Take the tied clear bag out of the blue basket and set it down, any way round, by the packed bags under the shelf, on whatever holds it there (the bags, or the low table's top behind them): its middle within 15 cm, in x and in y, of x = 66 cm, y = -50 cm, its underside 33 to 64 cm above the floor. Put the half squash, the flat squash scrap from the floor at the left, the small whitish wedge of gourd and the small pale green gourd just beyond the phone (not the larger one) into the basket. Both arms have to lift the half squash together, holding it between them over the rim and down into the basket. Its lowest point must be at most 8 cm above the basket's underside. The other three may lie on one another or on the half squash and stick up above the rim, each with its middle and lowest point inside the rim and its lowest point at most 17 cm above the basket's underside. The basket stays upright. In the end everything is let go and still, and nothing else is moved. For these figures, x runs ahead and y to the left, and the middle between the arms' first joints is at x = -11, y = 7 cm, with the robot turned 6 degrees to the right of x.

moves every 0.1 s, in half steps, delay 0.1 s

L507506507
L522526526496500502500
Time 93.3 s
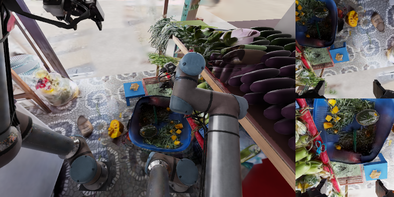C550 R539623373501586551400501500087 L447548376502587550400501501087

L547556556492500503500
L573598594486500505500
L594648632481498508500
L604702667477498508500
L581672637481498508500
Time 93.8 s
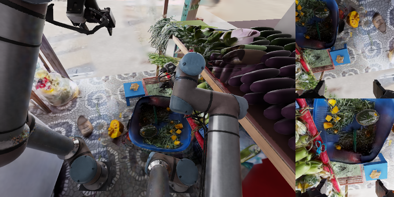C550 R539623373501586551400501500087 L454556383500588547400500501087

L574716654476498506500
L548664612482498506500
L542718633478498504500
L527672600482498504500
L517736621478498504500
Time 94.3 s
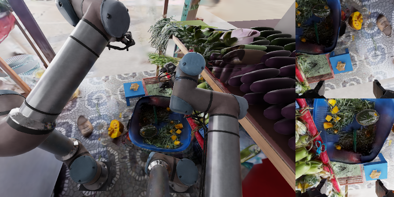C550 R539623373501586551400501500087 L466584404496593537400496500087

L508686592482498502500
L492752607478498502500
L489698579482498500500
L470762585478498500500
L471706561482498500500
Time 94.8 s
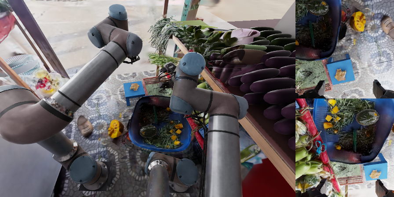C550 R539623373501586551400501500087 L467619422495596526400495499087

L449764561478498498500
L458704542482498498500
L435754534478496496500
L448694521484498497500
L428736509480496496500
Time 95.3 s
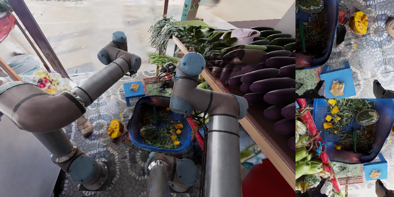C550 R539623373501586551400501500087 L462650430495598517400495499087

L413760492479496494500
L427712489484496495500
L419718475481496494500
L420702463483496493500
L424684459483498493500
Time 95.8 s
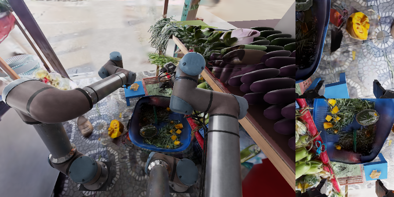C550 R539623373501586551400501500087 L450687430498600506400498497087

L438646461488498495500
L457598472492498497500
L474558482
L487532489
L493516495
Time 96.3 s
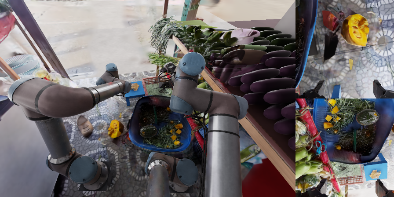C550 R539623373501586551400501500087 L442707425500600500400500496087

L496508498
L498504498
hold
hold
hold
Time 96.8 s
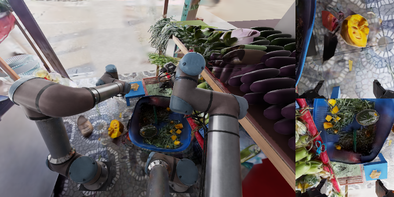C550 R539623373501586551400501500087 L441708425500600500400500496087

hold
L501514508
L500558522
L498622542
L493696557
L486764562
L486724547
L479754534
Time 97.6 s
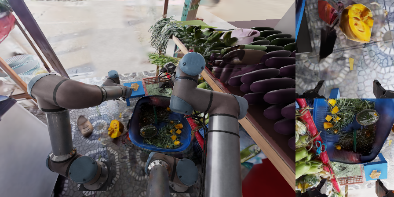C550 R539623373501586551400501500087 L441729431500600500400500496087

L471770515
L474716506
L469724493
L468704483
L472672480
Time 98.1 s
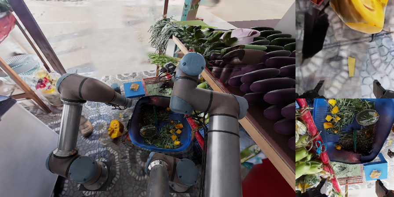C550 R539623373501586551400501500087 L437765433500600500400500496087

L478622484
L487576489
L493540495
L496520498
L498508500
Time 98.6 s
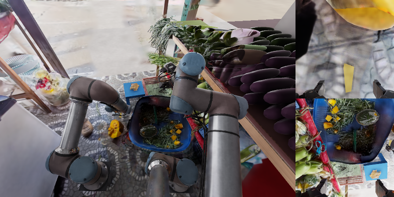C550 R539623373501586551400501500087 L434783431500600500400500496087

hold
L500494502
L502492502
L502492502
L502492502
L502492502
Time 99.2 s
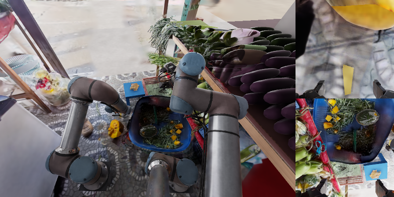C550 R539623373501586551400501500087 L434784431500600500400500496087

L502494502
hold
hold
hold
hold
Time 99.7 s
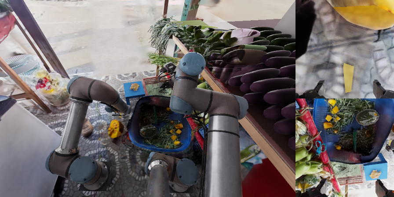C550 R539623373501586551400501500087 L434783431500600500400500496087

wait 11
L500512500500500500460
L500524500500500500460
L500536500500500500460
L500542502
L500536502500502500468
